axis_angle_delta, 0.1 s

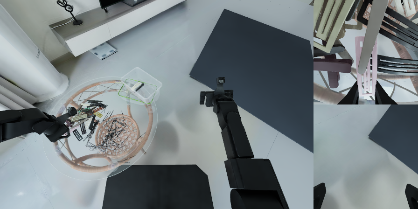R 605 -275 56, 83 -10 -54, -3 -99 14, 99. L 405 421 12, 2 -1 -100, -62 -78 -1, 18. Base. Camera 224 25 582, 51 -2 -86, -1 -100 2

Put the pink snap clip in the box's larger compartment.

right position: 0.0 0.0 0.0; rotation: 0.40 -0.91 0.08 0.1
left position: -2.2 1.9 0.0; rotation: 0.73 0.63 0.27 0.8; gripper: 0.0
base: 0.0 0.0 0.0
